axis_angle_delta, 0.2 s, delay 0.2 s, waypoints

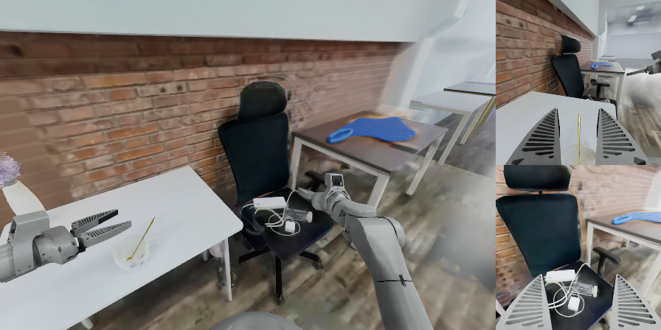R 534 -236 131, 91 0 -42, -1 -100 0, 119. L 308 423 192, 80 -55 -24, -57 -82 0, 71. Base. Camera -121 27 637, 86 2 -51, 2 -100 0

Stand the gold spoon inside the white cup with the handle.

right position: 0.1 0.0 0.0; rotation: 0.70 -0.25 0.67 0.4; gripper: 11.9
left position: -1.2 0.8 1.6; rotation: 0.13 0.68 -0.72 0.3; gripper: 7.2
base: 0.0 0.0 0.0
